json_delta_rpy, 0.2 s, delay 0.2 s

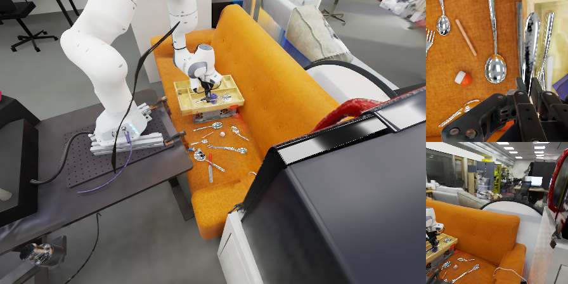R 467 162 228, 1 1 -100, 30 95 1, 11. Camera 78 -663 1038, 27 52 -81, 89 -46 0

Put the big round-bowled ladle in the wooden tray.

{"arm": {"position": {"x": 5.3, "y": 16.6, "z": -13.2}, "rotation": {"roll": 0.0, "pitch": 0.1, "yaw": 1.5}, "grip": 0.00}}
